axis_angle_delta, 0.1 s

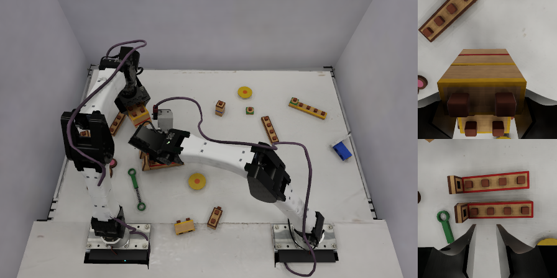R 255 179 122, 61 21 -76, 12 -98 -17, 26. L 433 288 136, 29 21 -93, 57 -82 0, 64. Camera -167 21 965, 49 -1 -87, 0 -100 1

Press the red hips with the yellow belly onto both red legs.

right position: 0.1 -2.1 -0.9; rotation: -0.82 0.53 0.21 11.1; gripper: 2.7
left position: 0.6 0.7 0.3; rotation: -0.12 -0.91 0.40 0.3; gripper: 2.3
